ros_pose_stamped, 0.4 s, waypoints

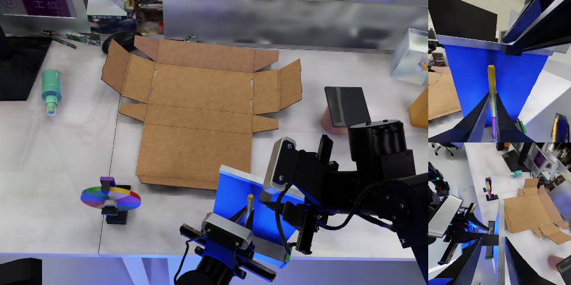R 256 -119 288, 26 67 -70, 96 -24 13, 38. L 250 -92 198, 90 -44 -1, -44 -89 12, 10. Camera -4 -1 857, 51 -3 -86, 6 -100 7
right_pose: {position: {x: 0.2563, y: -0.1187, z: 0.2883}, orientation: {x: -0.709, y: -0.587, z: -0.341, w: 0.189}}
right_gripper: {position: 0.0379}
left_pose: {position: {x: 0.2502, y: -0.0921, z: 0.1985}, orientation: {x: 0.701, y: -0.120, z: 0.674, w: 0.200}}
left_gripper: {position: 0.0100}

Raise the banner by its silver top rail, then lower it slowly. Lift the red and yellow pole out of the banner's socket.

right_pose: {position: {x: 0.2563, y: -0.1187, z: 0.2884}, orientation: {x: -0.709, y: -0.587, z: -0.341, w: 0.189}}
right_gripper: {position: 0.0000}
left_pose: {position: {x: 0.2473, y: -0.0883, z: 0.2191}, orientation: {x: 0.692, y: -0.117, z: 0.684, w: 0.199}}
left_gripper: {position: 0.0000}
